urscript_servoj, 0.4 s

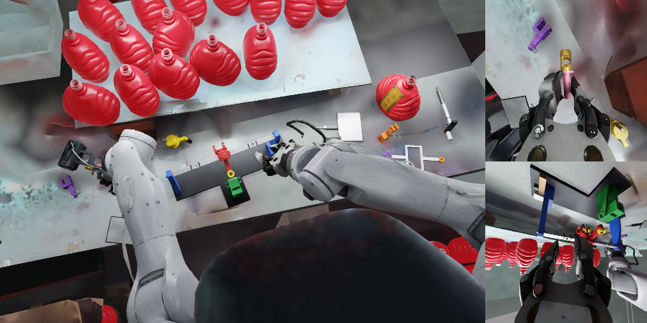R joints -34 -42 21 -112 145 -28 -56, 450 -105 160, 51 27 -82, -54 84 -6, 29. L joints 45 -108 -111 -53 107 53 -48, 553 306 56, 27 47 -84, 86 -50 0, 13. Camera 163 35 1042, 31 -8 -95, -26 -97 0
servoj([-0.5847, -0.7411, 0.3607, -1.9615, 2.5387, -0.4950, -0.9823]) # right
rq_move(195) # right
servoj([0.7858, -1.8807, -1.9335, -0.9285, 1.8655, 0.9283, -0.8407]) # left
rq_move(229) # left

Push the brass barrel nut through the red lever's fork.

servoj([-0.6117, -0.6832, 0.3389, -1.9934, 2.4681, -0.2655, -0.7744]) # right
rq_move(193) # right
servoj([0.7768, -1.8964, -1.9713, -0.9287, 1.8969, 0.9111, -0.8328]) # left
rq_move(255) # left
